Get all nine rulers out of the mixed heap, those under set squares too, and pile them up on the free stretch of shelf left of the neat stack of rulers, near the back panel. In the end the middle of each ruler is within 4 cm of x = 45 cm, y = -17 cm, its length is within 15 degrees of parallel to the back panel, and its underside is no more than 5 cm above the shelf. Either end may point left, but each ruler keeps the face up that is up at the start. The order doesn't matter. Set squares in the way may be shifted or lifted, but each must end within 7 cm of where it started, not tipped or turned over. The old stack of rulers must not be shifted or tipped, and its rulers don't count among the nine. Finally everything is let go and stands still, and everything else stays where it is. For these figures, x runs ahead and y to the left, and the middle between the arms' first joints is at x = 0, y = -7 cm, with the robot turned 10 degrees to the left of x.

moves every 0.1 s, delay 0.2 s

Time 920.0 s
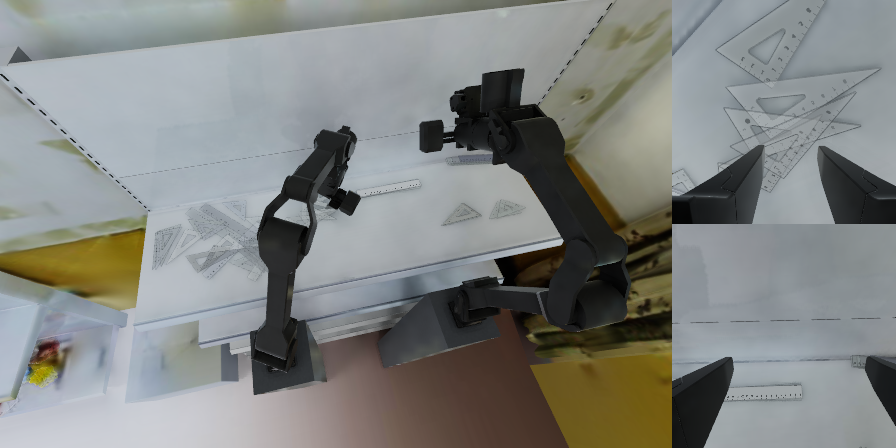C561 R561616379486561578598500518086 L486672361478598503591521464033

L446500479500456494500
L447500479501456494500
L447500480502456495500
L446500480503456495500
L452502482503461496500
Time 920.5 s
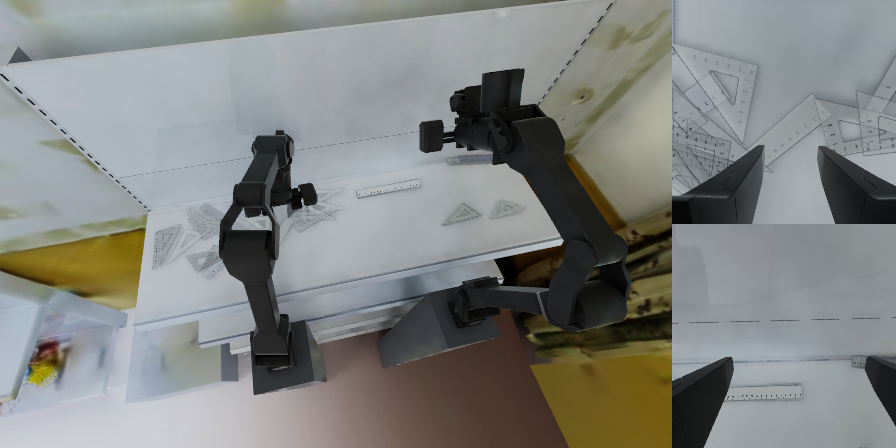C561 R561616379486561578598500518086 L459671352490599490592513538033

L459504485503465497500
L474506490502477498500
L484506494502487499500
L494504498501496499500
L498501500
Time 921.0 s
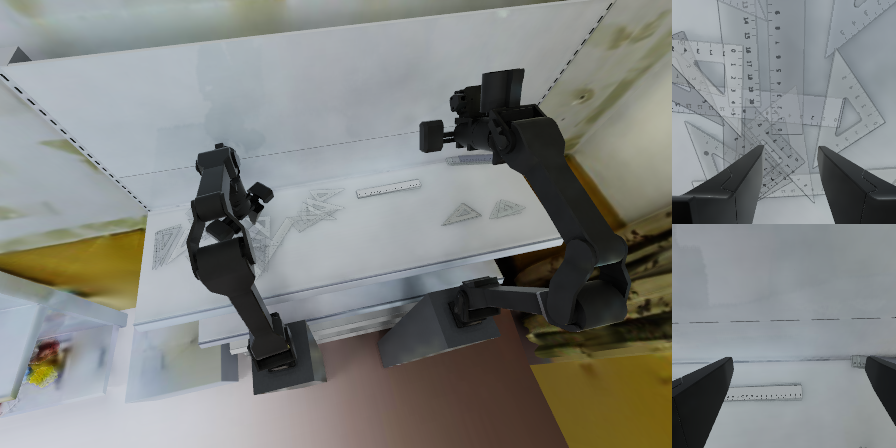C561 R561616379486561578598500518086 L439673345500600492556507582033

hold
hold
hold
L501507500499499500500
L501514501499499499500
L501518501
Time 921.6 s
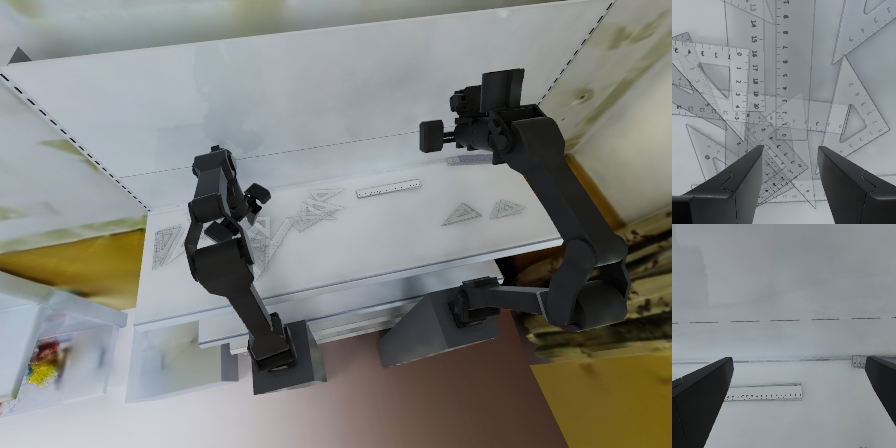C561 R561616379486561578598500518086 L438673345501600493555506584033

L501518500499500498500
L501513500
L500510500
L500507500
L501506500
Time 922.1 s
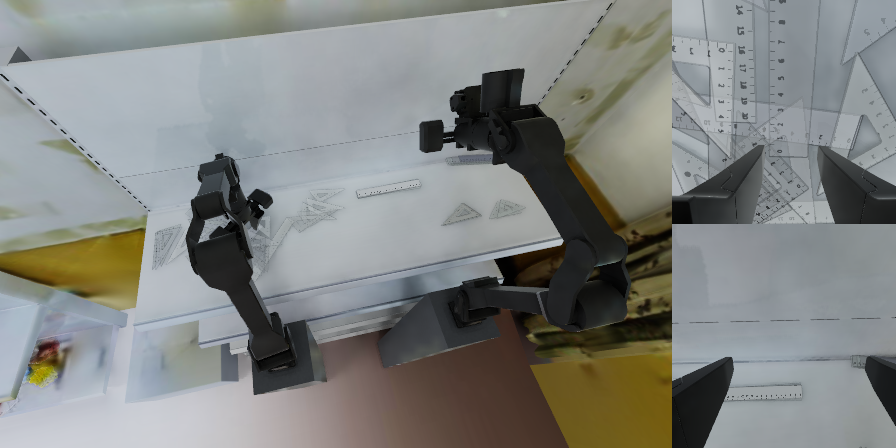C561 R561616379486561578598500518086 L439681345503600491554506584033

L500504499
L500504499
L500503500
hold
hold
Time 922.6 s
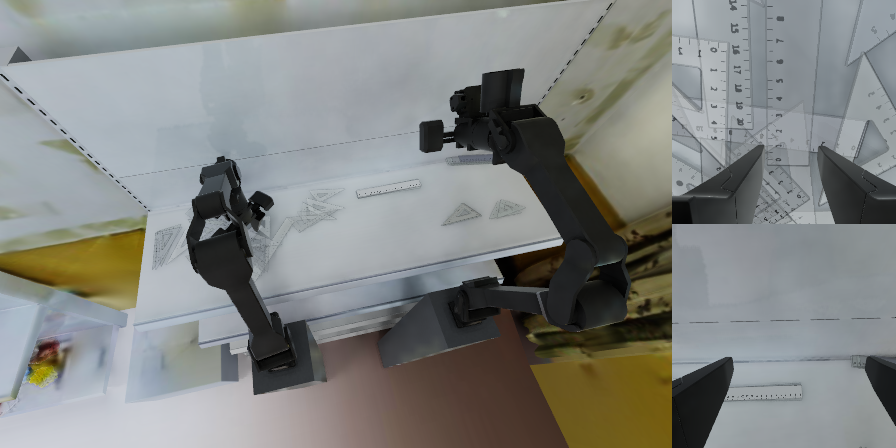C561 R561616379486561578598500518086 L439683345503600491554506584033

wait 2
L500500500500500501495
L500500500500500501495
L500500499500499500492
L501500500500500500492
L501500500500500500492
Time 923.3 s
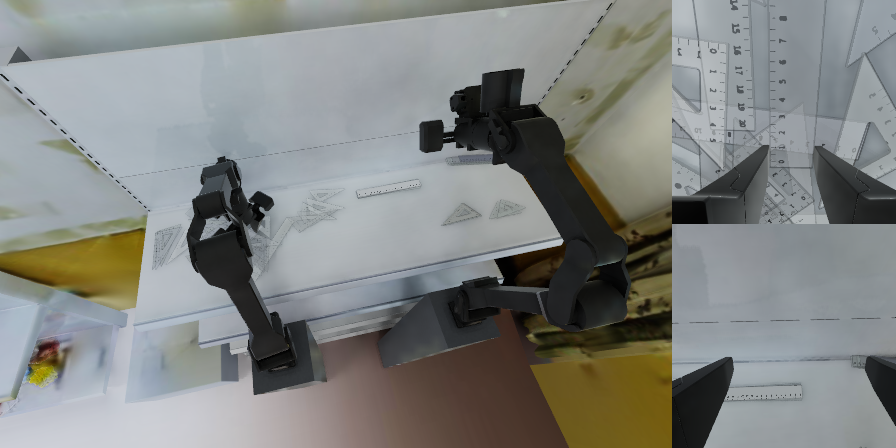C561 R561616379486561578598500518086 L439683345502600491554506584027

L500500499500500500492
L500500500500500500495
L500500500500500500495
L503494500502500499506
L505489500503500498500
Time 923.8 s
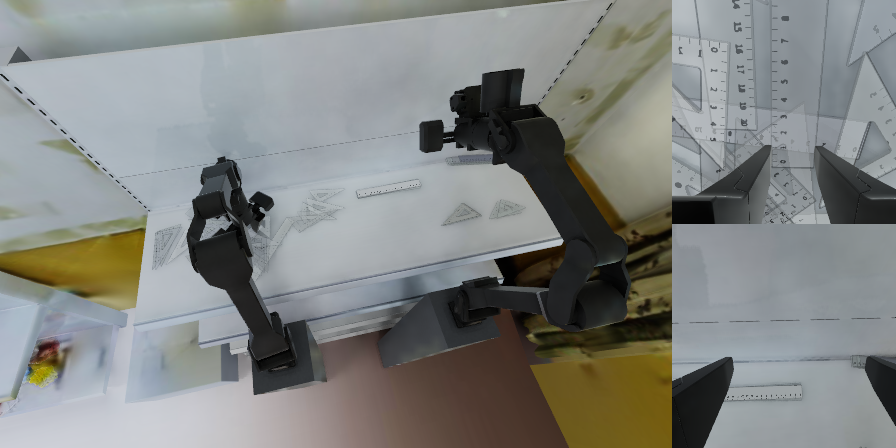C561 R561616379486561578598500518086 L439683345502600491554506584024

L508485500504500497500
L509483499505500497500
L509484499505500497500
L508486500504500497500
L504492500
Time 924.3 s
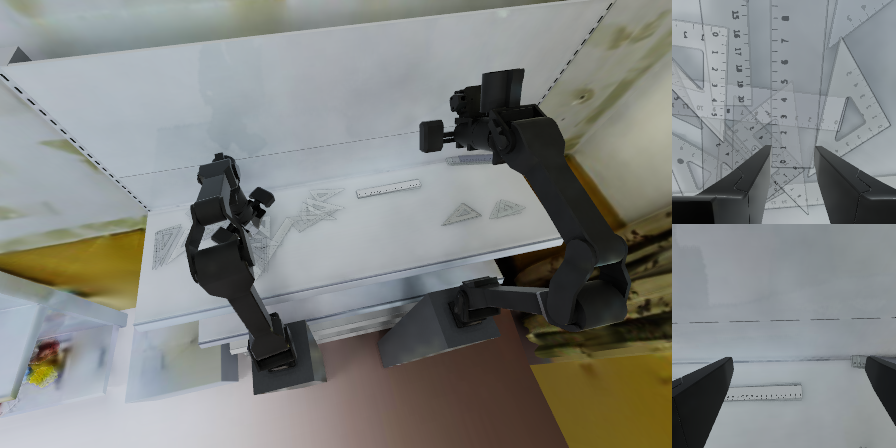C561 R561616379486561578598500518086 L442677345506600498554499584024

L501496500
hold
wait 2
L504496497500503501500
L508492494499505501500
L522492483498515502500
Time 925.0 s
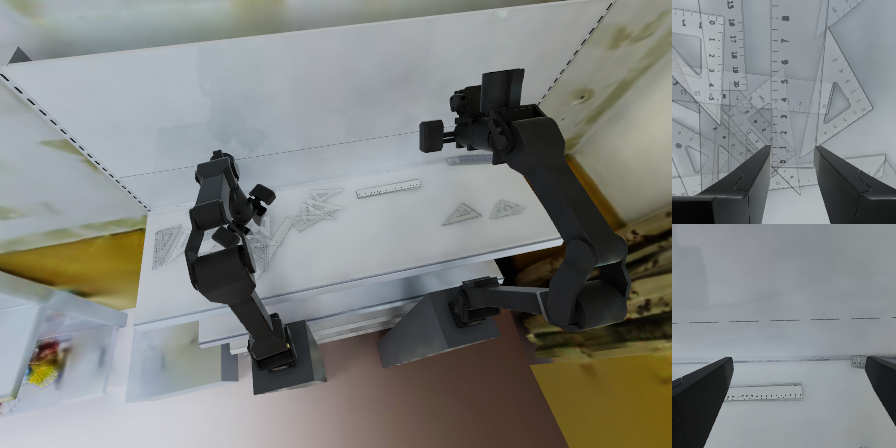C561 R561616379486561578598500518086 L443674345508600500554495584024

L534493474497523502500
L545496474496532504500
L550498480496536505500
L551500491497539506500
L548500500498539506500
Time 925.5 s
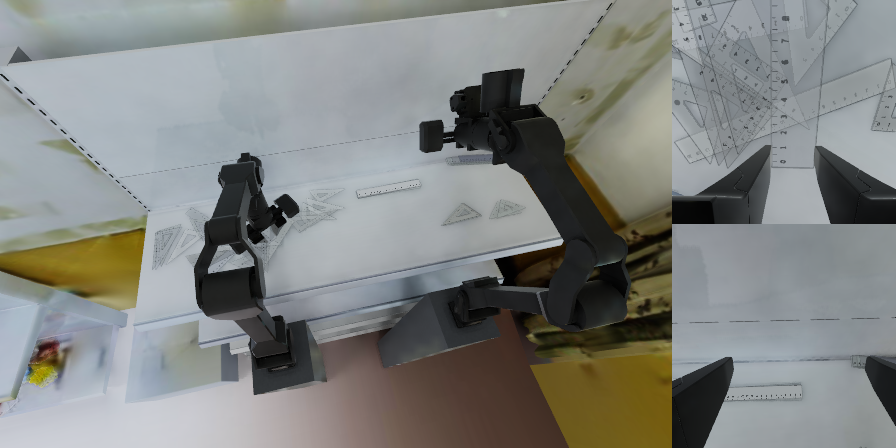C561 R561616379486561578598500518086 L459670335503600494580501560024

L546499510499539507500
L545500515499539507500
L543500523501539507500
L541501529501539507500
L540500537503539507500
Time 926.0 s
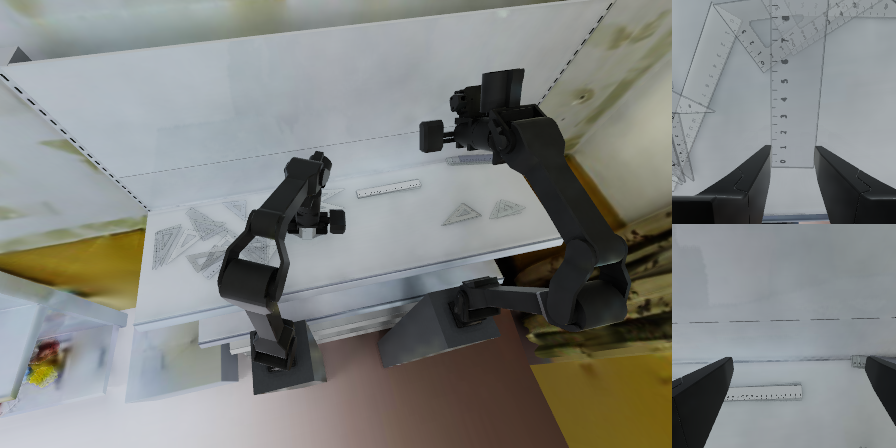C561 R561616379486561578598500518086 L483670337488599494599512495024

L540500542503539506500
L539500546504539506500
L538500549505540505500
L538501550505539504500
L538502551506539504500
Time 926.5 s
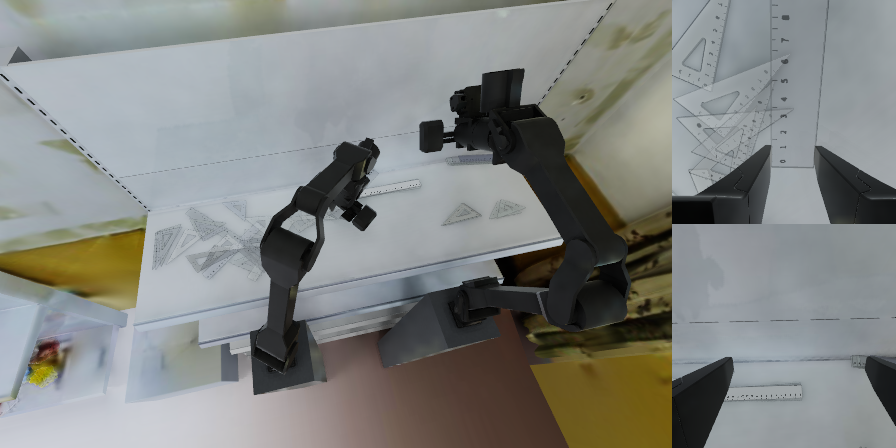C561 R561616379486561578598500518086 L502671356480597511572522435024

L533508545506534503500
L529514539505530502500
L518516524503518501500
L509515511502508500500
L503510503500502500514
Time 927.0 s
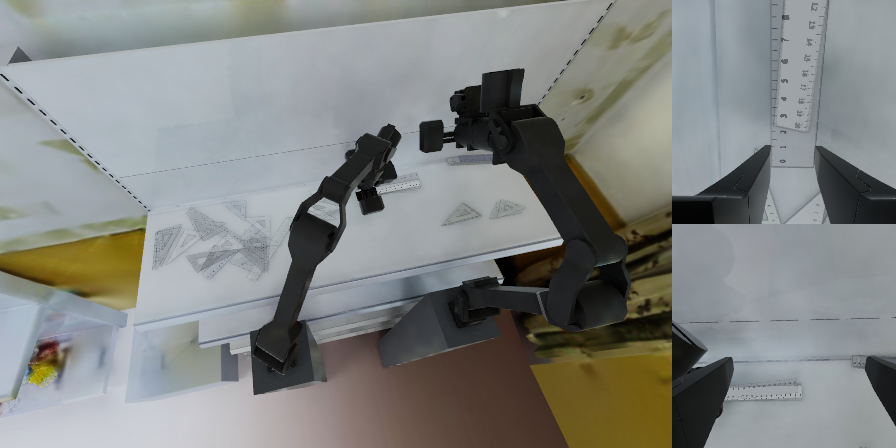C561 R561616379486561578598500518086 L517676377488595529523531408024

L500505501500501500514
L500501501500501500510
hold
hold
hold
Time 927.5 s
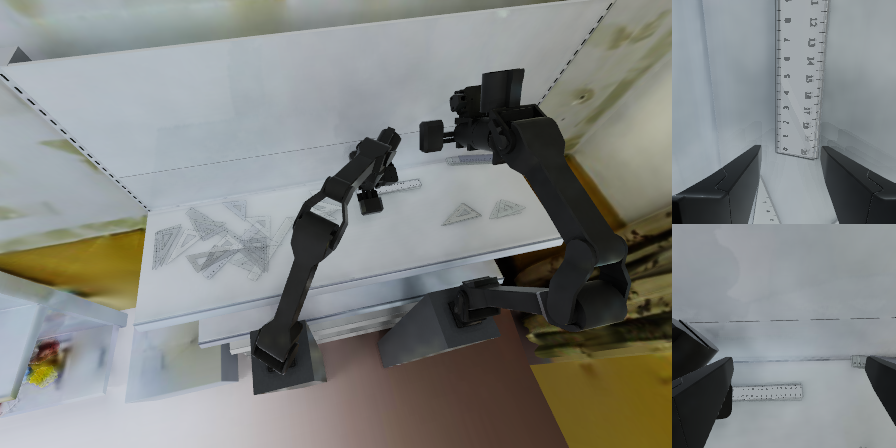C561 R561616379486561578598500518086 L518680379490595530519532407037

hold
L498493498500498500507
L496486497500497500507
L481483487498487499500
L467482477497476499500
L449490470495464498500
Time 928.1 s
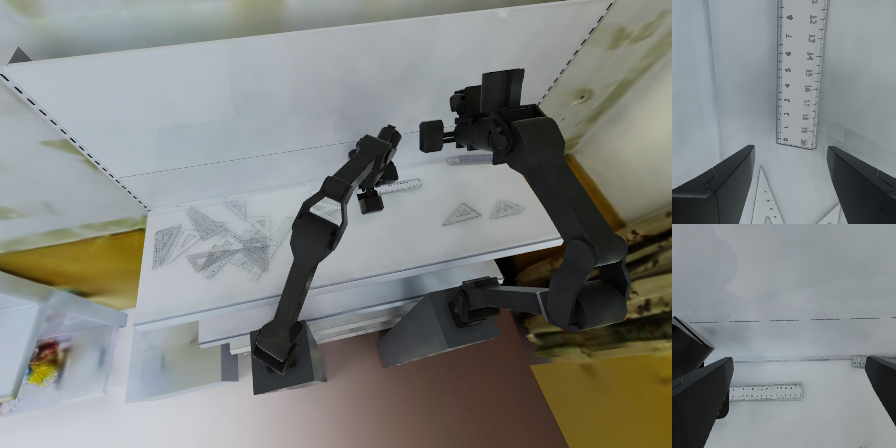C561 R561616379486561578598500518086 L518678378489595529520531407045

L439496468495458497500
L433500470495456496500
L433501473496456495500
L434500477497456494500
L434500478498456494500
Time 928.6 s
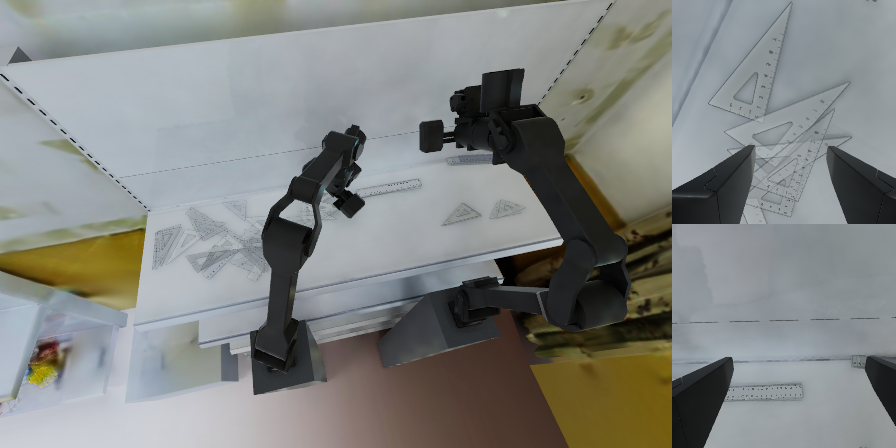C561 R561616379486561578598500518086 L490672364478597511576524439045

L434500479498456494500
L433500480499456494500
L433500482501455493500
L433500482501455493500
L434500483502456494500
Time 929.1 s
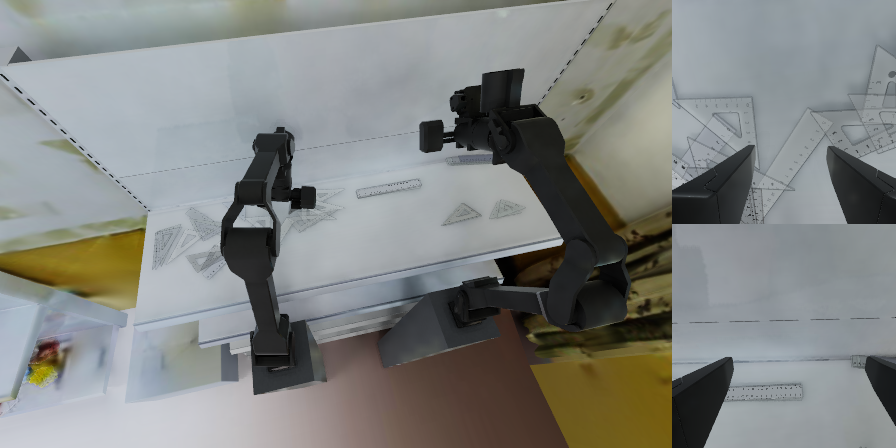C561 R561616379486561578598500518086 L461671356485599495599515502045

L433500485503456495500
L440503487504461496500
L447505490504466496500
L466507494502478497500
L480508497501487499500
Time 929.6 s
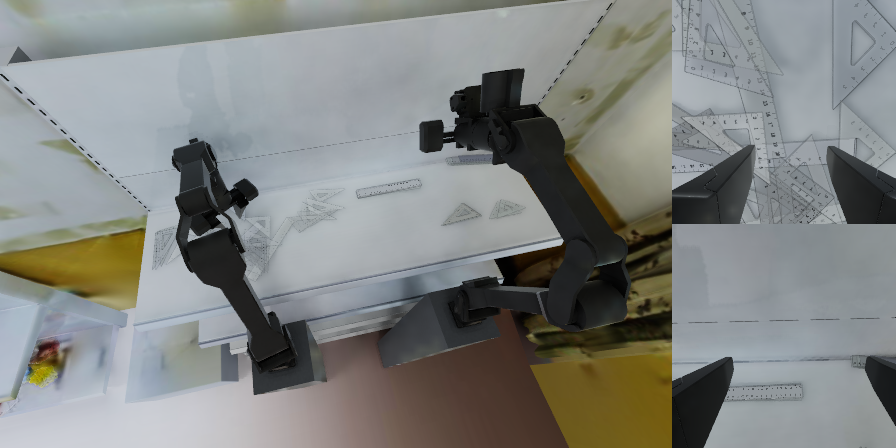C561 R561616379486561578598500518086 L427671349499600493570505571045

L494506500501495500500
L498503500
hold
hold
hold
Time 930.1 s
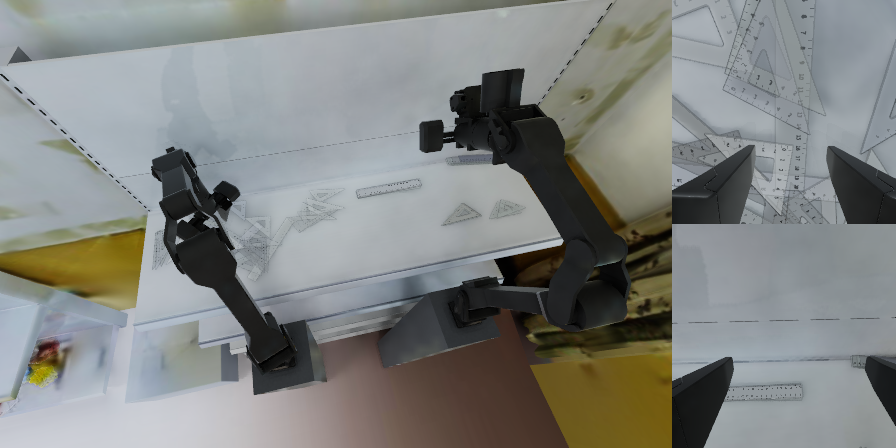C561 R561616379486561578598500518086 L417674348503600496554502584045

hold
L500506500499499499500
L501513501
L501517502
L500517501500499499500
L500513500
L500510500
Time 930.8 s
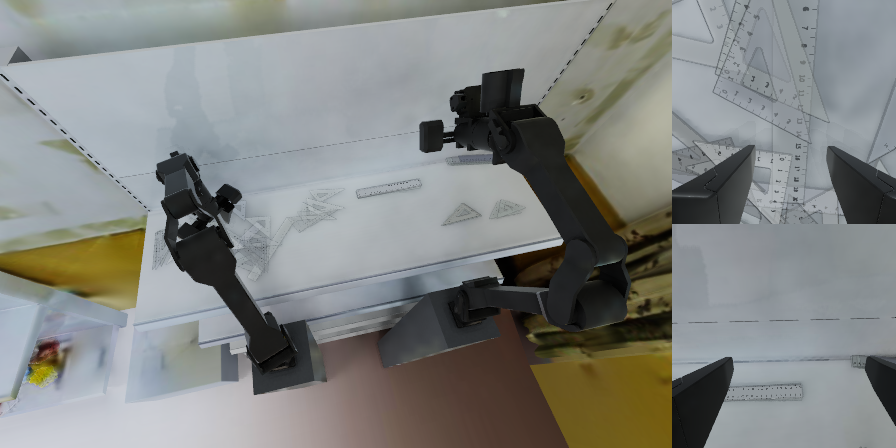C561 R561616379486561578598500518086 L418679348503600495553502585045

L501507500
L501506500
L500505500
L500505500
L500503500
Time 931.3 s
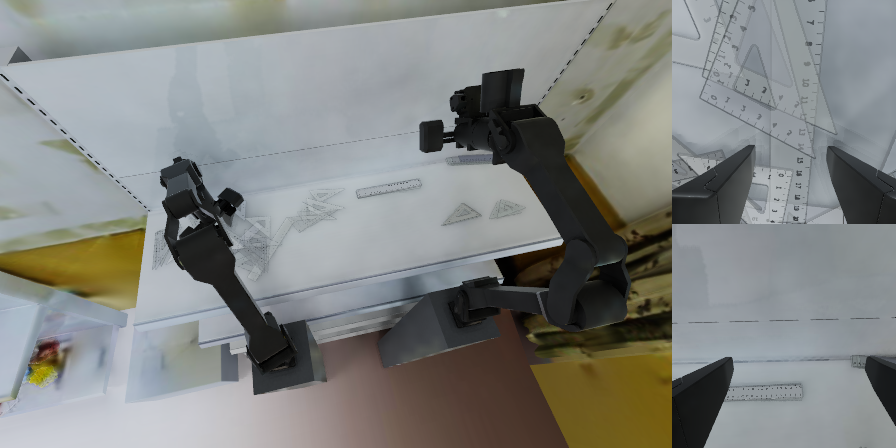C561 R561616379486561578598500518086 L418683348504600496552502585045

hold
L500500500499500500495
L500500500499500500495
L500500500500500500492
L500500500500500500492
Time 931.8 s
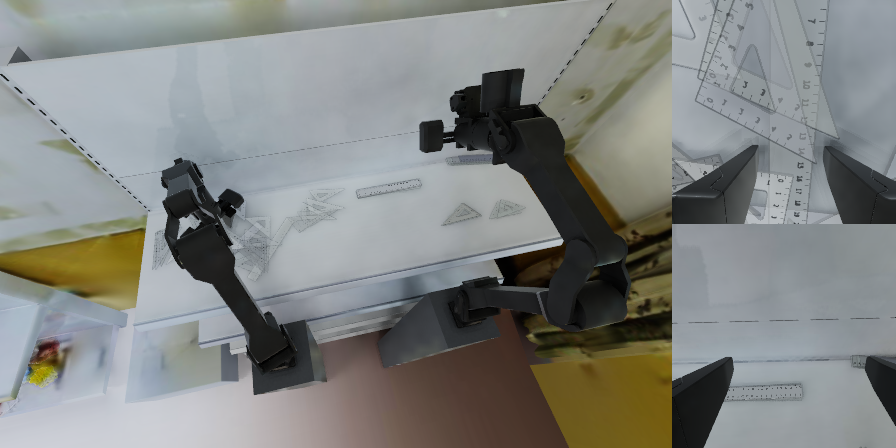C561 R561616379486561578598500518086 L418684348504600495552502585039

L500500500500500500492
L500500500500500500492
L500500500500500500495
L500500500500500500492
L500500500500500500495
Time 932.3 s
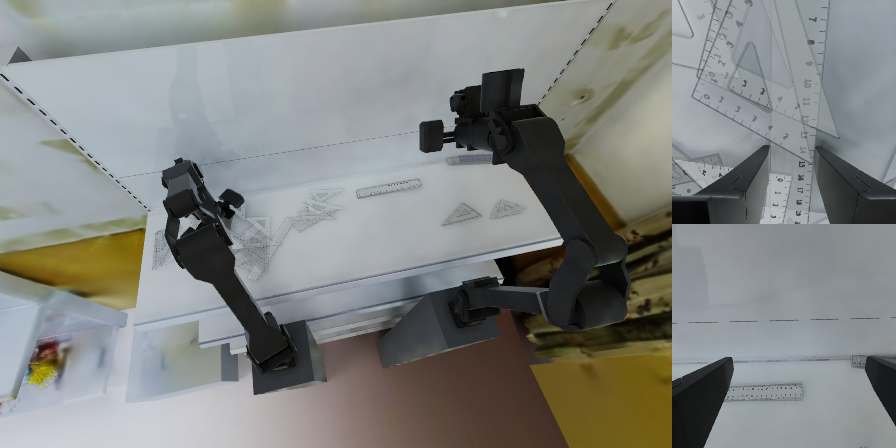C561 R561616379486561578598500518086 L418684348504600495552502585026

L500500500500500500495
L500496501506500496506
L502491502513500492500
L503488502518500489500
L504486503519501489500
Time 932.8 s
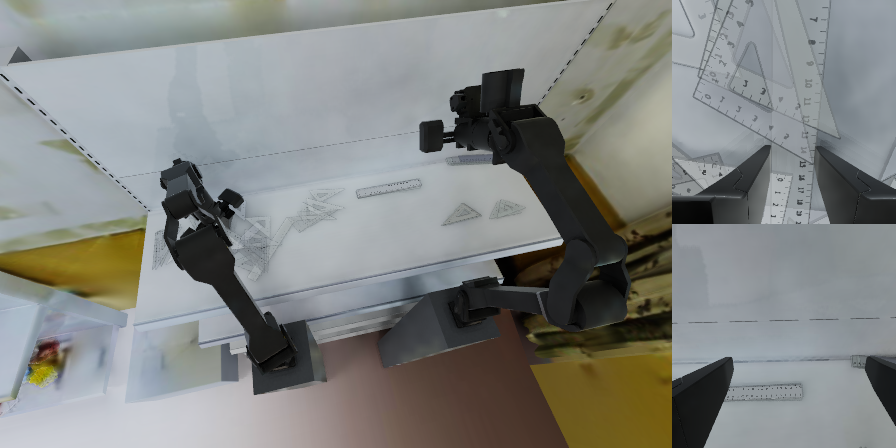C561 R561616379486561578598500518086 L418683348507600500552496586025

L505485503515500491500
L507484504512500493500
L512486505508500495500
L515487505506500496500
L516490504503500498500
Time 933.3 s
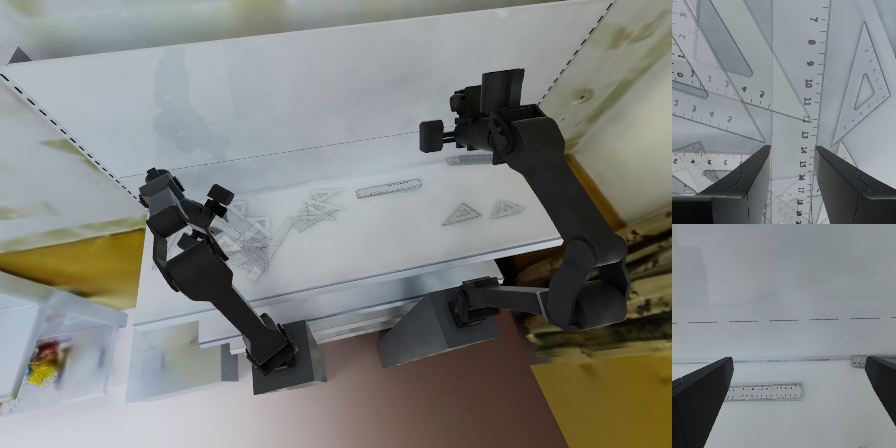C561 R561616379486561578598500518086 L420676349521595524548468581025

L515491504
L508496502
L503499500
hold
hold
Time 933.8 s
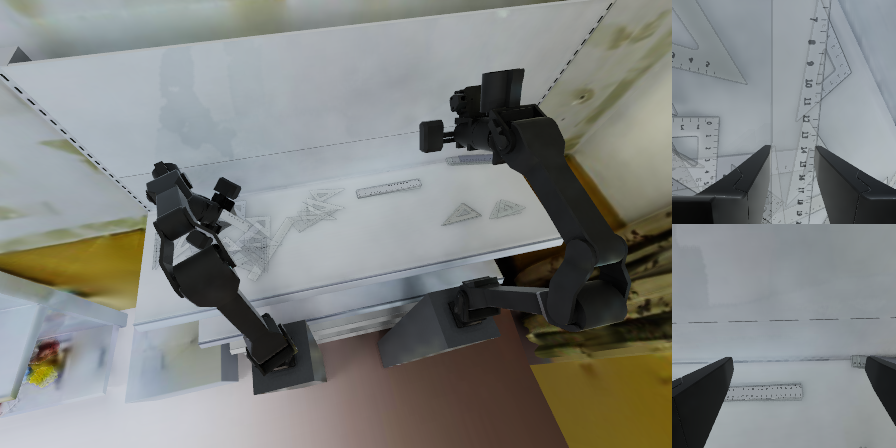C561 R561616379486561578598500518086 L427671352525592530547462579025

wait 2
L505498497500503500500
L511497494499506501500
L528497486496515503500
L543498479494523505500
L558499481492532508500
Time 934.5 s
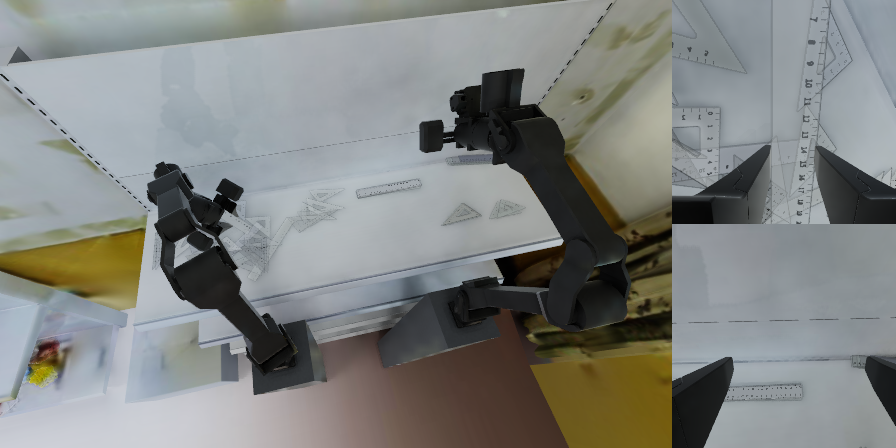C561 R561616379486561578598500518086 L428670351526592529550462578025

L564500486492537510500
L564500497493539513500
L562500504494538513500
L559500514497538514500
L559501518498539513500
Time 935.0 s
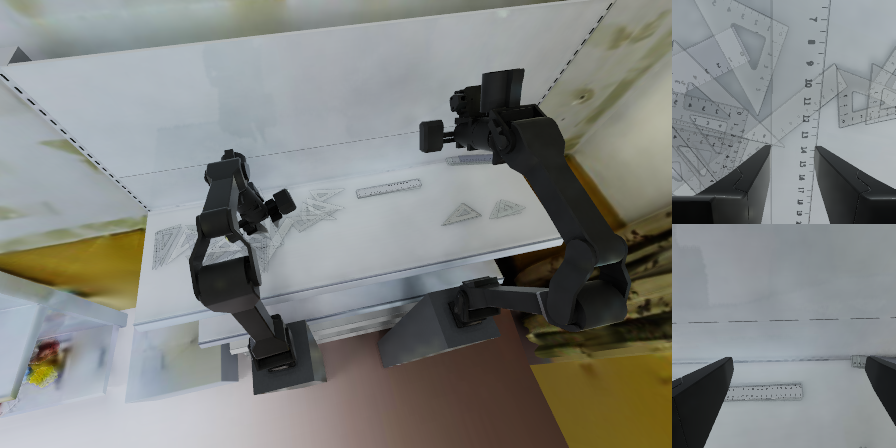C561 R561616379486561578598500518086 L459670343519598501591482537025

L558500524501539514500
L557500527502539514500
L557500532504539513500
L556500535505539513500
L555500536507538512500
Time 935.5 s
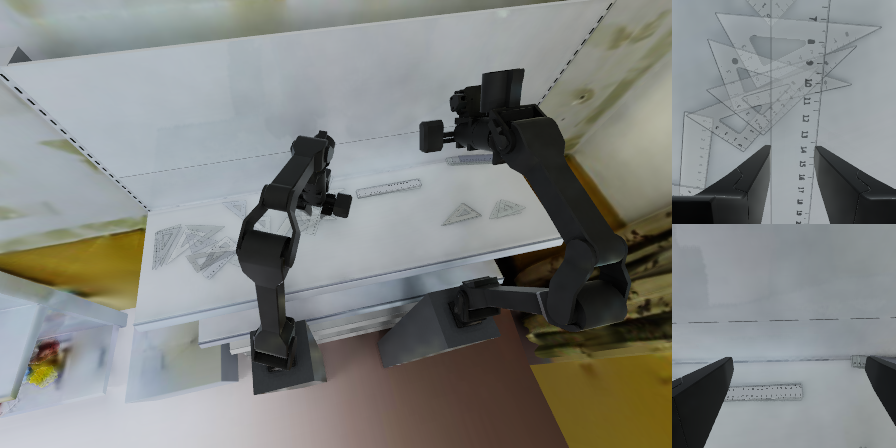C561 R561616379486561578598500518086 L489671353494600497595505470025

L556499538509538511500
L557501539511539509500
L556502541512539508500
L550508537511535506500
L544514532510530504500
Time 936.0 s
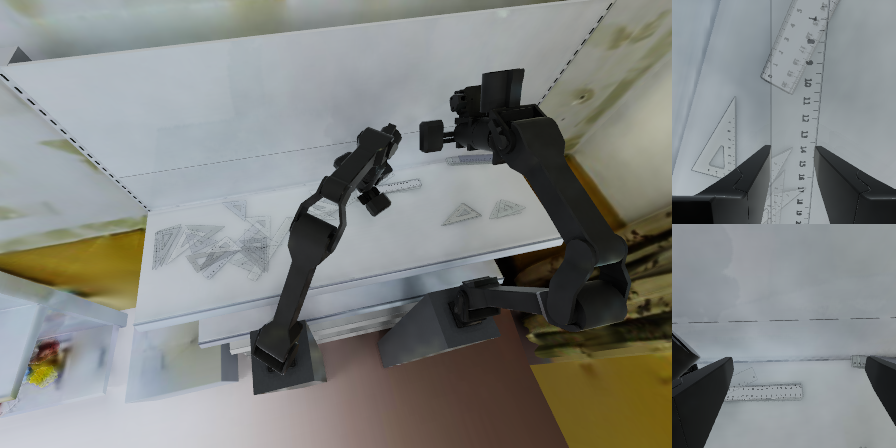C561 R561616379486561578598500518086 L516672371481596520553527419025

L527516520506518502500
L513516509503509501500
L503509504501502500514
L500504502500501500514
L501500500500500500509
